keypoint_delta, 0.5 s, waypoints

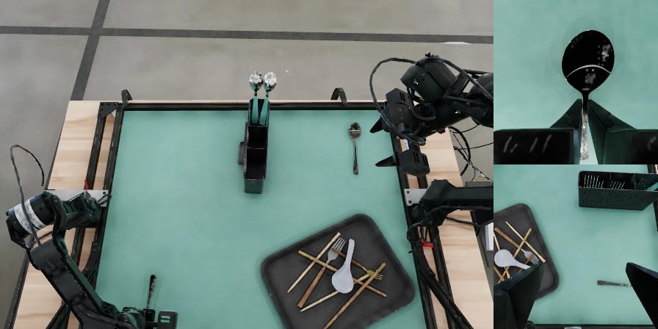R 285 720 377, -53 85 -2, 0 2 100, 80. L -254 970 39, 3 99 16, -100 2 7, 5. Camera 1016, -1 91 42, 100 1 0

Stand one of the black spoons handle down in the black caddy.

R500500500500500500500500500 L604455594579495462559485489
